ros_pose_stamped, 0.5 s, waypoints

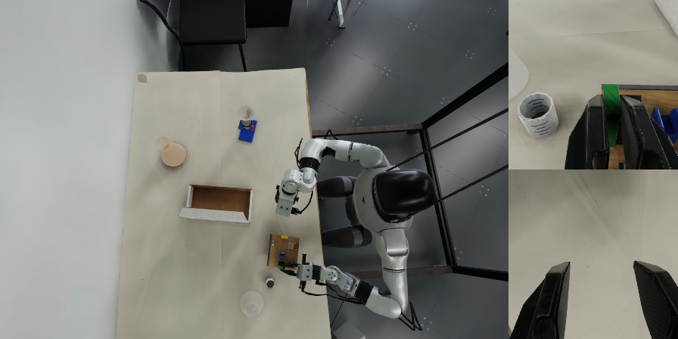R 295 -37 118, 12 32 -94, 93 -36 -1, 41. L 322 192 85, 92 -22 -32, -23 -97 1, 10. Camera 417 89 1143, -2 -25 -97, -100 10 0
right_pose: {position: {x: 0.2949, y: -0.0370, z: 0.1177}, orientation: {x: -0.812, y: -0.557, z: -0.143, w: 0.102}}
right_gripper: {position: 0.0409}
left_pose: {position: {x: 0.3223, y: 0.1918, z: 0.0855}, orientation: {x: 0.807, y: -0.090, z: 0.580, w: 0.074}}
left_gripper: {position: 0.0096}

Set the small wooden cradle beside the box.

right_pose: {position: {x: 0.2961, y: -0.0381, z: 0.1191}, orientation: {x: -0.816, y: -0.551, z: -0.144, w: 0.099}}
right_gripper: {position: 0.0420}
left_pose: {position: {x: 0.3341, y: 0.1229, z: 0.0891}, orientation: {x: 0.786, y: -0.130, z: 0.596, w: 0.100}}
left_gripper: {position: 0.0000}
